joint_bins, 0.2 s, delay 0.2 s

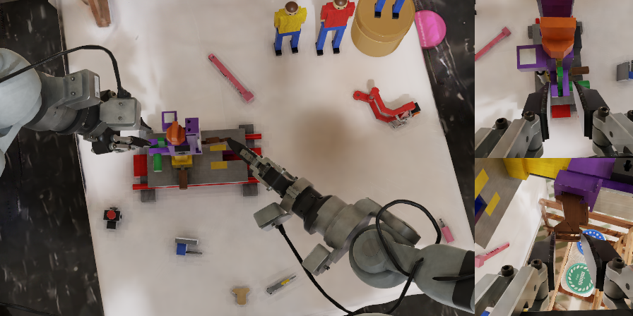R joints -63 45 -27 98 -70 -20 13, 419 -45 150, 82 53 -22, 4 32 95, 26. L joints 4 -45 43 -86 -14 17 67, 453 90 206, -9 -47 -88, -98 20 -1, 20. Camera 107 33 1359, 23 -6 -97, -25 -97 0

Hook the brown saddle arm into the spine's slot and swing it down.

127 133 130 117 134 135 146 0 128 128 128 128 128 128 128 51
